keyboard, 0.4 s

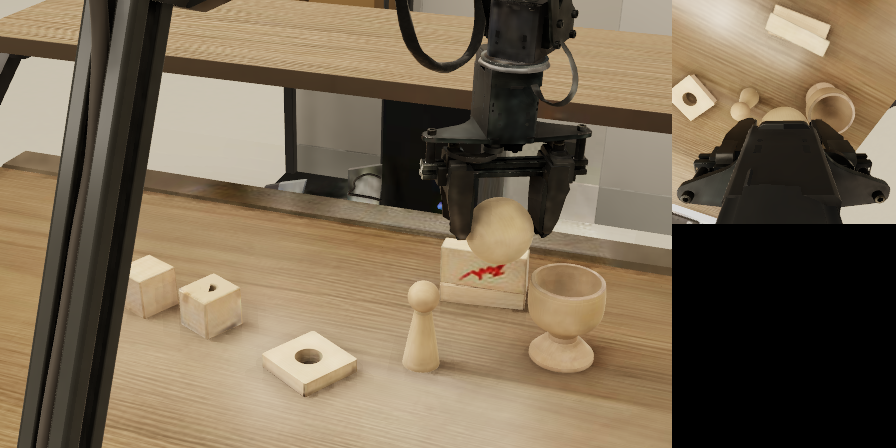R 101 276 569, -1 100 -1, 99 1 11, 41. Camera 382, 0 45 90, 100 0 0

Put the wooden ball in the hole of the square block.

> a46 f3 s4 x41
